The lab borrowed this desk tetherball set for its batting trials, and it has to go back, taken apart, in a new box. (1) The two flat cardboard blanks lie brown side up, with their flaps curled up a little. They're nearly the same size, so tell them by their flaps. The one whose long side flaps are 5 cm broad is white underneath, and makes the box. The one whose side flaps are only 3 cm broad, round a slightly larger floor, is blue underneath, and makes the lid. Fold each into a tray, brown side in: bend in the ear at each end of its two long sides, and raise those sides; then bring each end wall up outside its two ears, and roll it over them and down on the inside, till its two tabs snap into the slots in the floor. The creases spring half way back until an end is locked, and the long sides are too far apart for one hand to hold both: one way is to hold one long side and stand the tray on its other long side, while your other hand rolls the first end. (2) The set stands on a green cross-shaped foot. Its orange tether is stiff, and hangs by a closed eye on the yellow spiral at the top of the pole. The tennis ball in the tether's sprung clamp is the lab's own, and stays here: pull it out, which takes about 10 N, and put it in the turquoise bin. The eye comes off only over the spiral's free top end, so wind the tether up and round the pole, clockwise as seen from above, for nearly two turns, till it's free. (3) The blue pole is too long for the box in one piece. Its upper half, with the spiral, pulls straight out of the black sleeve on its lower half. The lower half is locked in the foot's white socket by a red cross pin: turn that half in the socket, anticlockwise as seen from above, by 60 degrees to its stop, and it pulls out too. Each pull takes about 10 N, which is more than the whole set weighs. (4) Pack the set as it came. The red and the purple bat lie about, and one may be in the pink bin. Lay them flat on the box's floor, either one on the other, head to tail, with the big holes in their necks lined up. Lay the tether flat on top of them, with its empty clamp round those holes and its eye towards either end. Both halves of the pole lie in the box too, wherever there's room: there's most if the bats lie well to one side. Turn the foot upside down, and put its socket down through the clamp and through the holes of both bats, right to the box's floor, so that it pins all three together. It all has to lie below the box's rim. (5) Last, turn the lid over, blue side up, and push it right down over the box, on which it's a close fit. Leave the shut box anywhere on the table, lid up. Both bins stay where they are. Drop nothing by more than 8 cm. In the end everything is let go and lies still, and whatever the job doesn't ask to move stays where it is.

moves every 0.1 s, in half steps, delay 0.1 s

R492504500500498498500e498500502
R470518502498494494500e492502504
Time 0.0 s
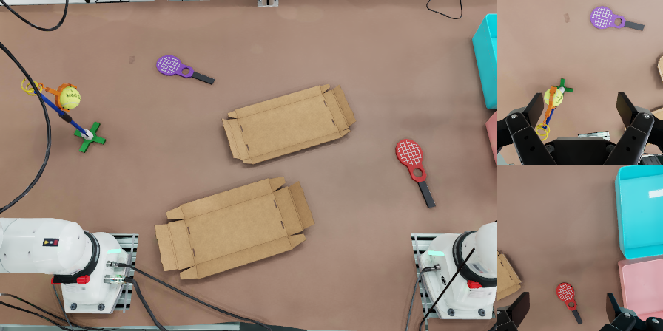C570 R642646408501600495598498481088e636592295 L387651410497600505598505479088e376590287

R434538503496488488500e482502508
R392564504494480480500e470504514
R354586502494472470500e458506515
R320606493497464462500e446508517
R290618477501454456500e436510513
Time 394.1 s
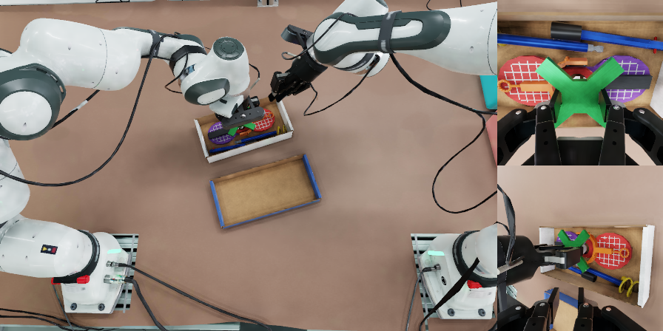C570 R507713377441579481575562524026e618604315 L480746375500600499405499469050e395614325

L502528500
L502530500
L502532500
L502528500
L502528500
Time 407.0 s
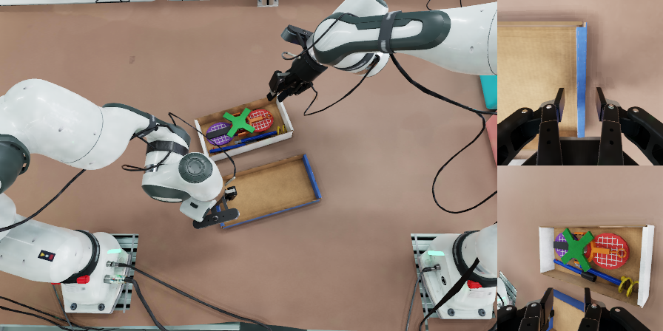C570 R508713377441579481575562524046e618604315 L463756309500600500404500473033e397597299

R500500500500500500517 L498500498500500500476
R500500500500500500505 L498500498500500500483
L498500498500500500490
L498500498500500500490
L498500498500500500490
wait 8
R524490518498498510500
R546482535494498520500
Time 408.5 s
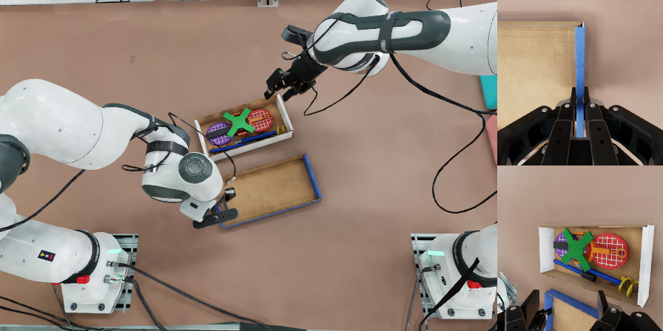C570 R508713377441579481575562524070e619604315 L463756309500600500404500473010e397597299

R563474549492498528500
R563468553492498532500 L498486500
R553464551492500534500 L498472500
R537464545492500534500 L498456502
R527464542494500534500 L496444512
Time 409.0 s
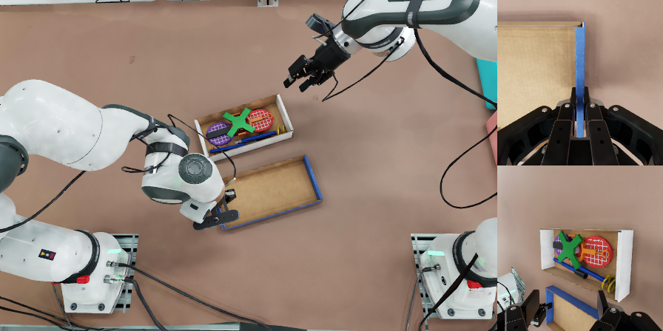C570 R522711385434571476568570521070e626604317 L464755306501600498404500472010e396596298

R517466540494500534500 L490444522506502502490
R511470540496500532500 L484448528508502504490
R507474540496500532500 L482452526508504504490
R505474542496500532500 L484456524508504506490
R505474542496500532500 L486456524510504506490
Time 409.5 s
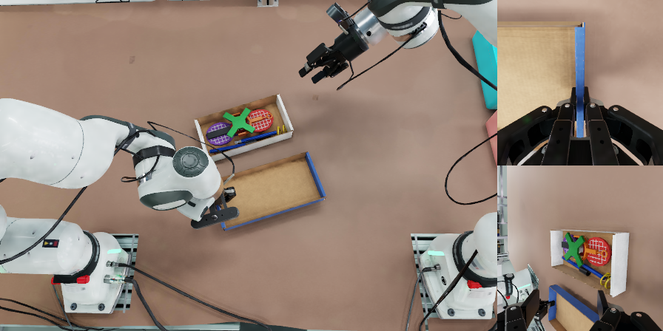C570 R531707390427563473560578519070e631605319 L464747306503600496404502471010e393592286

R507474544496502532500 L490456522510504506490
R521470556493502536500 L494442528508504504490
R533464564491502542500 L498428532508504502490
R543462575491502546500 L502416534506504500490
R549462583491502548500 L509410550506504498490
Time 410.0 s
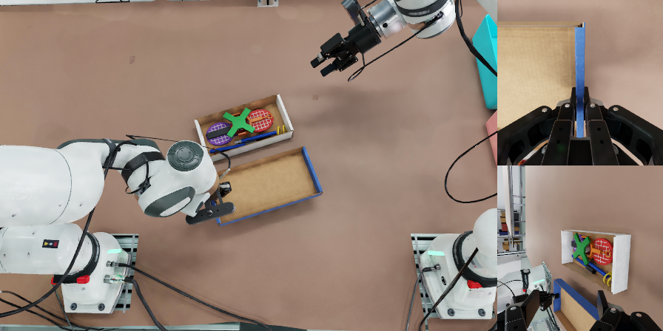C570 R539704395421553469551585515070e637608323 L461741309501600498404500471010e393590269

R551462585491504548500 L513410562506504494490
R547462585491504548500 L515416570502502492490
R521468570493504544500 L515428576498502490490
R497474558495504538500 L515440578496502490490
R477480546498504534500 L517446582496502490490
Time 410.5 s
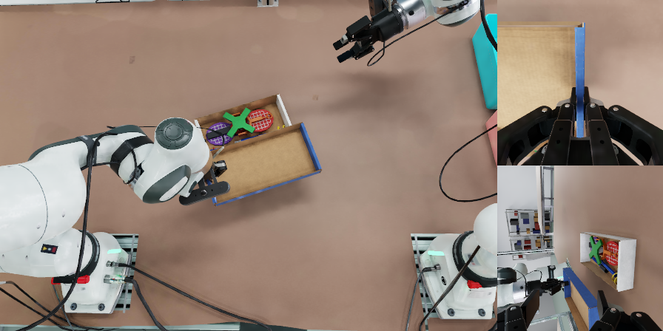C570 R551700405413535466534594508070e646616330 L460730322503600504405504470010e390590257

R471482538500504528500 L515458562494504492490
R462484527502506524500 L515462566494504492490
R456486521504506520500 L515466572494504492490
R448488517504506518500 L517468584494504492490
R454490517506506516500 L517474570494506492490
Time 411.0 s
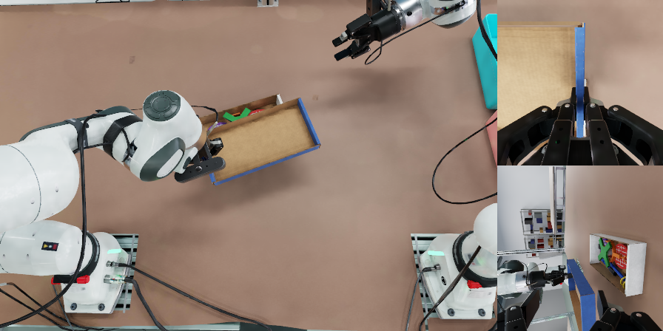C570 R549699406411528464527596506070e648621334 L459724336507600507406509468010e389590260

R464492523506508516500 L519480574492506490490
R474492528506510514500 L521484582494506490490
R480494530504510514500 L521484596496506488490
R480494530504510514500 L523486580496504488490
R480494528504510514500 L523490584496504488490
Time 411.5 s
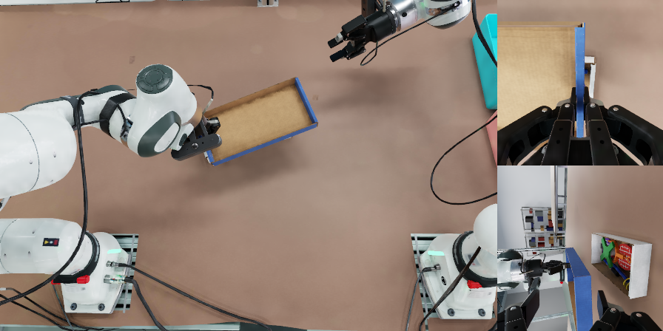C570 R546699405411527464526596507070e646621334 L457721350510599507406512467010e389589269

R484496522504508512500 L521492590496504488490
R490496516502504508500 L521492598498504486490
R496496510 L519492586496504488490
R500494508 L519496580496506488490
R502494504 L519496572498506488490
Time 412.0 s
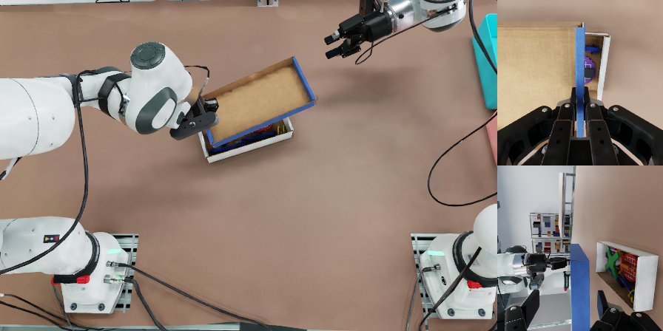C570 R544699408408523467521597507070e647623335 L457721363514599508407516466010e388590280

R502494500 L519494566498506490490
R502496498 L517494560500504490490
R502498496 L515492554500504492490
R502500496 L515492548500504492490
R502500496 L513492544498506494490
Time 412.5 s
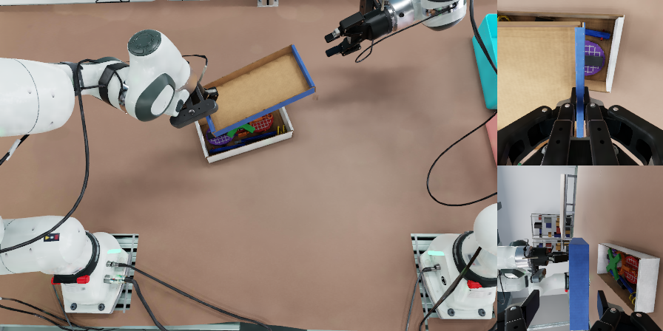C570 R544698409408522468521598508070e647624335 L458721371518598508408520466010e387591288

R502500496 L511492542498506494490
R502500496 L511492542498506494490
R502500496 L509494542500506494490
R502500496 L509494536500506496490
R502500496 L512494530500506496490
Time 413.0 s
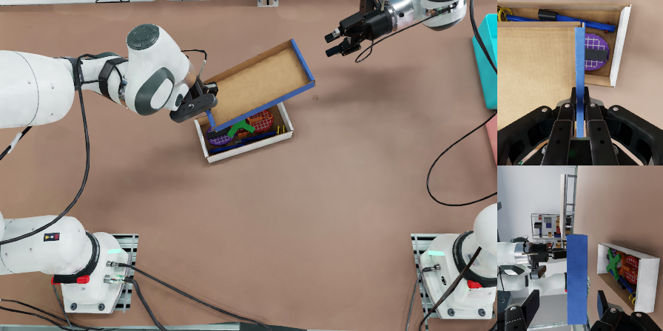C570 R544698409408522468521598508070e647624335 L458721375519598509409521466010e386592291

R502500496 L512492526498504496490
R502500496 L512492524498504496490
R502500496 L510492524498504496490
R502500496 L510492522498504496490
R502500496 L508494518
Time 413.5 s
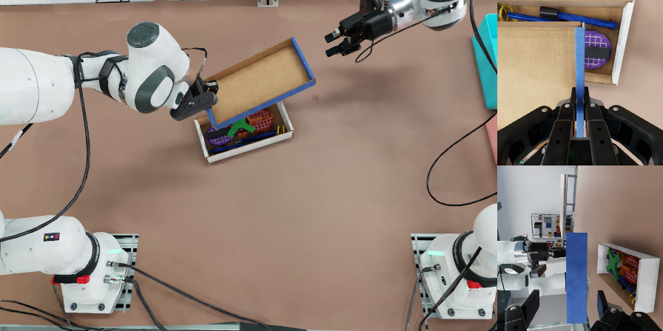C570 R544698409408522468521598508070e647624335 L458721377520598509409522466010e386592292

R502502496 L506498510
L502500502
hold
L500498496
L498496496
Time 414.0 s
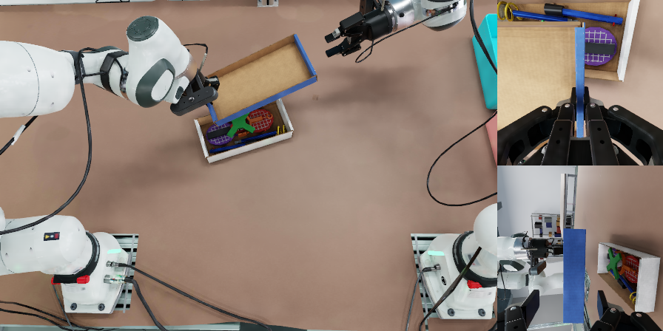C570 R544698409408522467521598507070e647624335 L459721379522597507408523467010e385593295

L498496496
L498496496
L498498496
L498496496
L498496496
L498496496
L498496496
L498496496
L498498496
L498498496
hold
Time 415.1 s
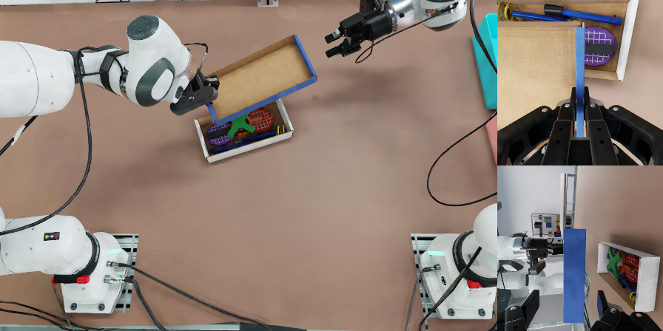C570 R544698408408522467521598507070e647623335 L459720379522597507408523467010e385593295

L500500496
L500502496
L498502496
L498502498
hold
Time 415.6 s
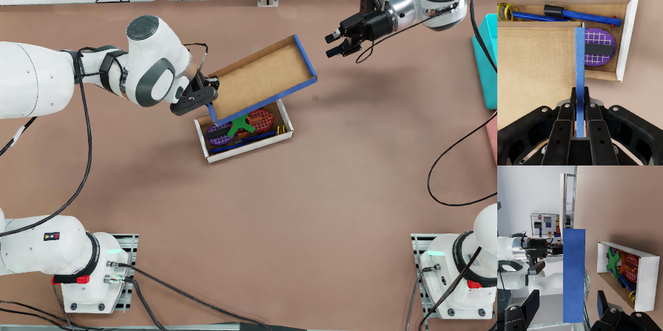C570 R544698408408522467521597507070e647623335 L459720378521597507408523467010e385593294

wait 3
R480506494
R460512489500500502500
R446516485
R434518487500500504500
R446512495
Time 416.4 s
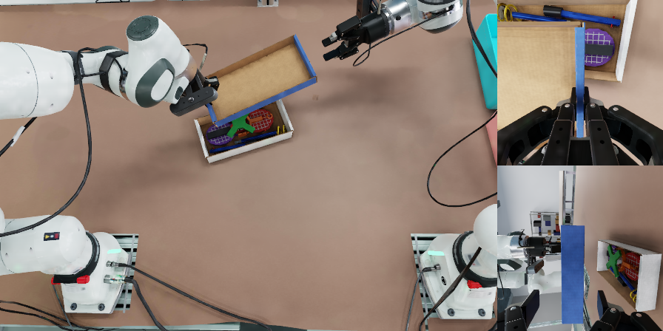C570 R541700406409523466522597507070e646623335 L459720378521597507408523467010e385593294

R452508501500504506500
R458506507500506506500
R458506507500506506500
R456506507498506508500
R456504507498506508500
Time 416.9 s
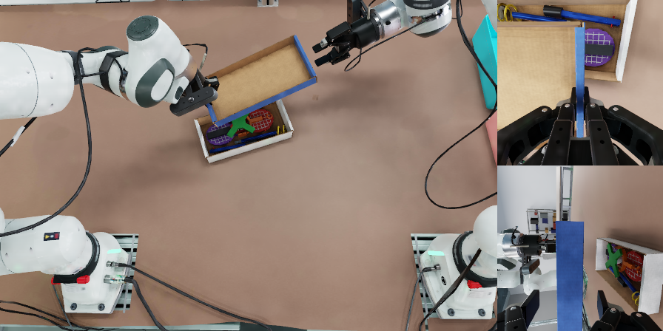C570 R535702403410524465523597507070e644623336 L459720378521597507408523467010e385593294

R462502511498506508500
R464502513498506508500
R464502513498508510500
R462502513498508510500
R460502513498508510500
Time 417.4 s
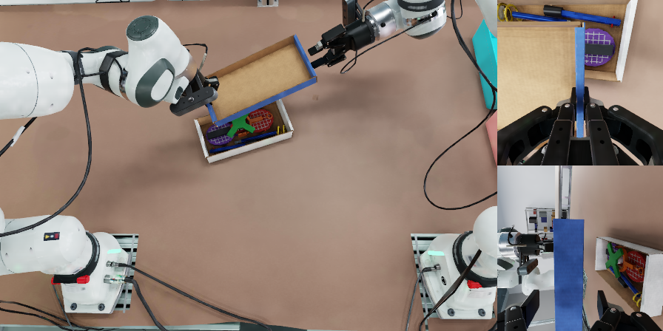C570 R532702401410525464524597508070e642623336 L459720378521597507408523467010e385593294

R464502513498506510500
R468500516500506510500
R474500518500506510500
R476498520500508510500
R476498520500508510500
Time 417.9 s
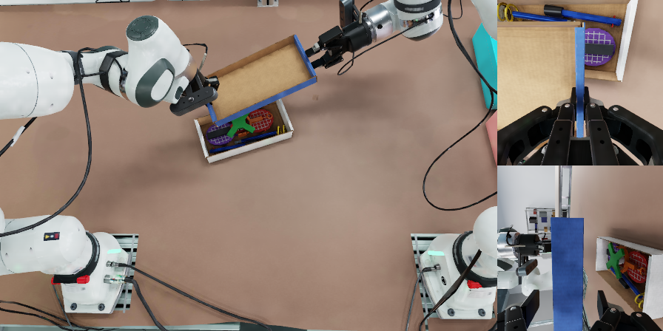C570 R531703401410525464524597507070e642623336 L459720379522597507408523467010e385593294

R476498520500508510500
R480500514500504508500
R486502510500502506500
R492500510
R496496510
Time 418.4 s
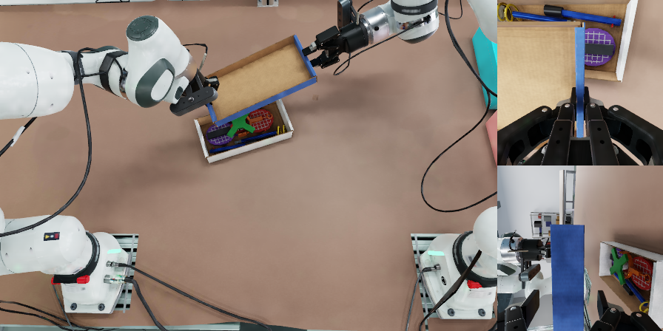C570 R528703402408521466521598506070e642625337 L459720378522597507408523467010e385593294

R498496508
R500496504
hold
hold
hold
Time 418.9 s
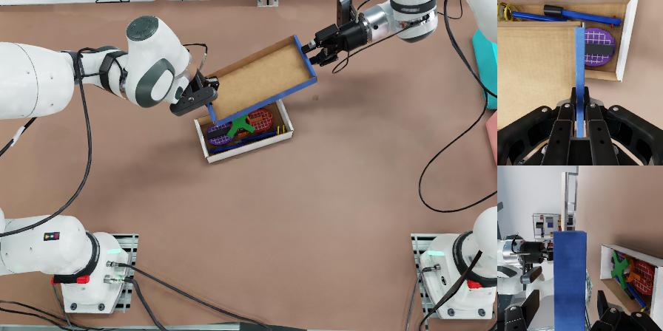C570 R527703403408521467520598506070e642626338 L459720379522597507408523467010e385593294

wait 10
R502502496500500500460
R504506498500500500460
R502506498500500500460
R502504498500500500460
R500504498500500500463
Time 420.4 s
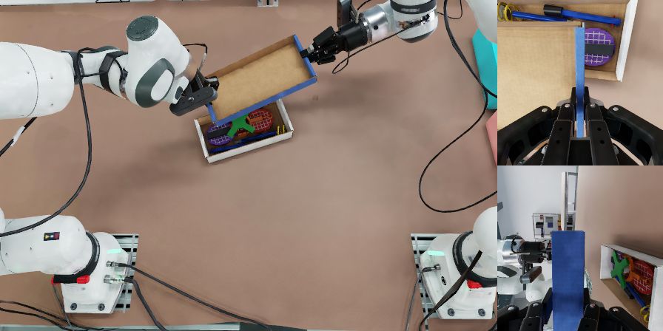C570 R528703403408521467520598506036e642626338 L459720379522597507408523467010e385593294

R500502498500500502464
R500502498500500502464
R500502498500500500464
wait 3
L502500500500500500524
L502500500500500500524
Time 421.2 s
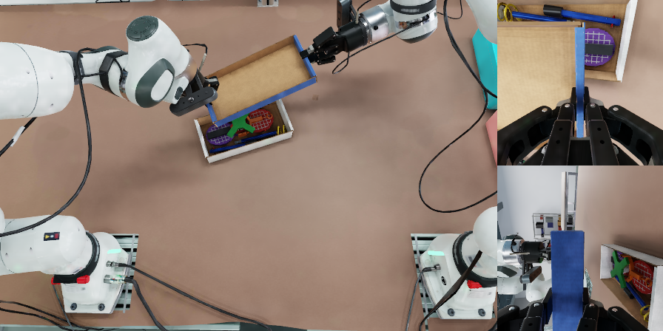C570 R528703403408521467520598506036e642626338 L459720378521597507408523467010e385593294

L502500500500500500524
L502500500500500500512
hold
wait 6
L494472498
L488442496
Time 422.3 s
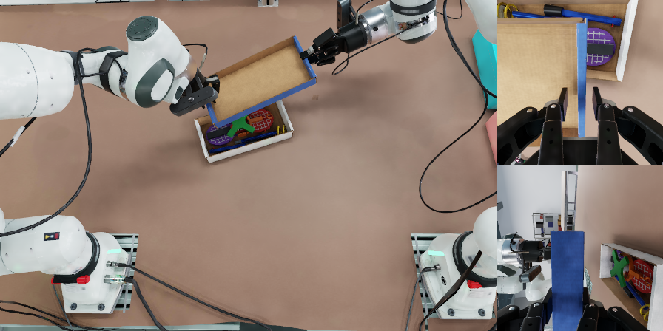C570 R528704403408521467520598506036e642626338 L459720379522597507408523467034e385592293

L480414492
L476422492
L450432481500492508500
L428446471496484510500
L418460467494480510500
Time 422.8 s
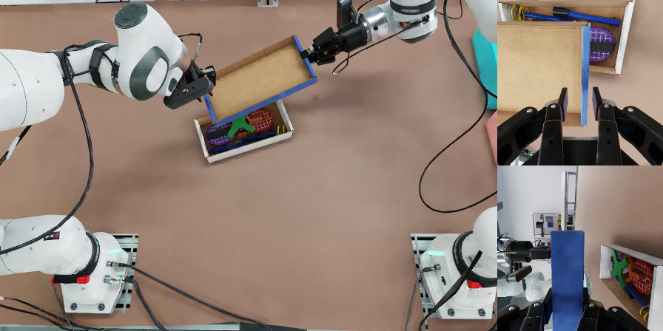C570 R528703403408521467520598506036e642626338 L457710378523597508409524465034e386590284

L403480461494474512500
L395494459492470514500
L395504457492466514500
R480494478500504502490 L397508457492466514500
R463488455500506502490 L401506457492464514500
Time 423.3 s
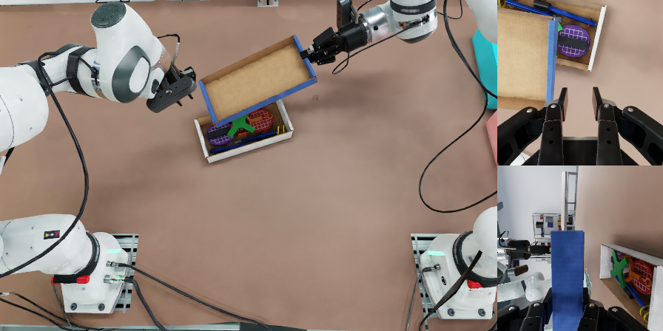C570 R528703403408520467519598506036e641626337 L443708373516598507414518451034e387589272

R445486431500508502490 L403506455492464514500
R455490431 L423502463494472510500
R477494448470508488490 L419502461494470510500
R498498470440514477490 L411502459492466512500
R506500486422518473490 L407504457492464512500
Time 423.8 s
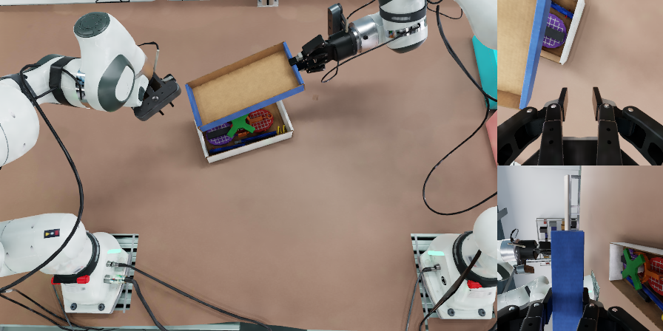C570 R519701395407518470520598498036e640622335 L429710368510599505423511437034e388589264

R506502492412520469490 L401504457492464514500
R504502492406520469490 L397504455492462514500
R500502490408518469490 L399502455492464514500
R498500488394520465490 L424498465494474512500
R498498486379522460490 L450494475496482510500
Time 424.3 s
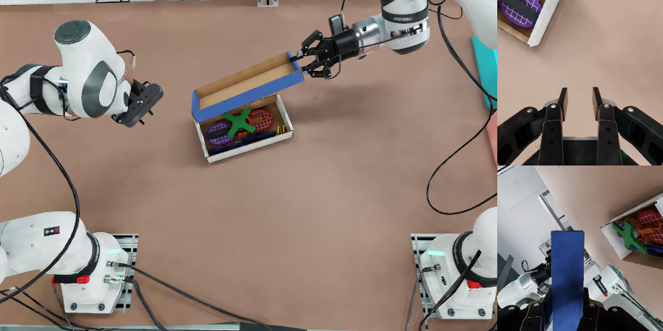C570 R520701396406519472532576444036e639621334 L414712363504600501437503422034e389590258

R498496486367524458490 L470494482498490508500
R498496486363526456490 L480494486498492506500
R498496486361526456490 L482494486498494506500
R498496486361526456490 L482494488498494506500
R498496484361528456490 L482494490500496506500
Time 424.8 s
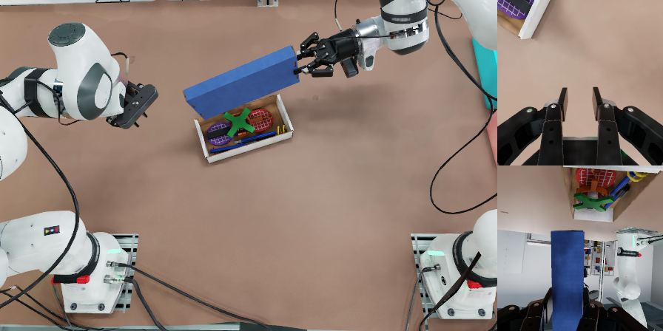C570 R520701396406519471529497404036e636619333 L411712361503600500441502419034e390590256

R500496484359528456490 L484494494
R500496482359526456490 L490496496
R500496482359526456490 L494498498
R500498484359526456490
R500498484359526454490
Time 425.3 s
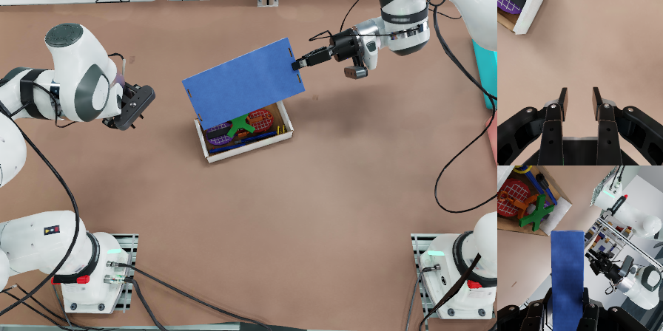C570 R520701396406519471500417445036e634618332 L409711360500600501442501418034e391591253

R486520468394520467490 L502504502
R473540454430512477490 L502504502
R463556441456508485490 L502502502
R463566445470506490490 L502502502
R469562458478504492490 L504502502
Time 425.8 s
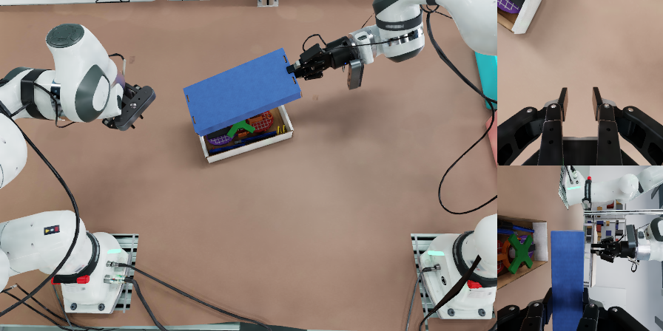C570 R517705391406519471481402497036e631617331 L409711360500600501442500418034e391591253

R474556470482504494490 L504502502
R478548480484502496490 L504502502
R482540486488502496490 L502502502
R486536492490502498490 L502502502
R488532496492502498490 L502502502
